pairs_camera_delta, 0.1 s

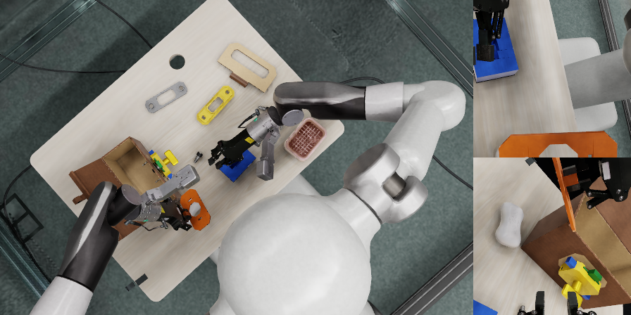R -55 13 1266, -73 55 41, -65 -36 -67, 22. L -138 154 1234, 48 19 86, 48 76 -43, 14. Camera 1421, 0 -6 -100

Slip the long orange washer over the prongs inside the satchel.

R: position x=+15 y=+4 z=-8 rotation rx=+4.4 ry=-2.7 rz=-1.8 grip=-1 | L: position x=+13 y=-22 z=+12 rotation rx=-1.0 ry=+5.0 rz=+2.7 grip=-14
